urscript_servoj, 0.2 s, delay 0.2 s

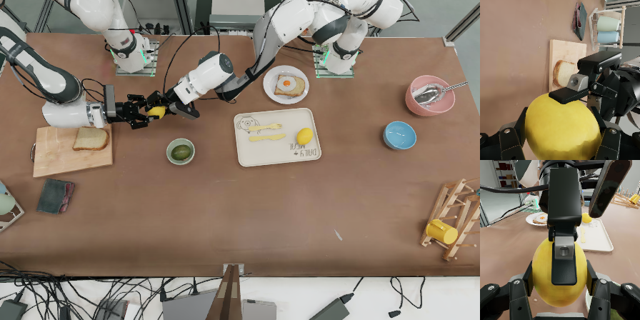R joints -84 58 80 -143 22 130 -120, 397 -303 214, -23 94 -25, 97 24 0, 62. L joints -47 57 -28 -75 -22 185 -43, 401 -314 208, 21 -82 -53, 14 -51 85, 69. Camera 884 8 1035, -33 1 -95, 0 100 1
servoj([-1.4575, 1.0061, 1.3940, -2.4891, 0.3787, 2.2765, -2.0977]) # right
rq_move(77) # right
servoj([-0.8146, 0.9888, -0.4864, -1.3148, -0.3786, 3.2220, -0.7568]) # left
rq_move(55) # left

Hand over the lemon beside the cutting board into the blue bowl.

servoj([-1.4773, 0.9935, 1.3996, -2.4787, 0.3665, 2.2509, -2.0819]) # right
rq_move(0) # right
servoj([-0.7754, 0.9572, -0.5197, -1.3850, -0.3778, 3.2456, -0.7429]) # left
rq_move(172) # left
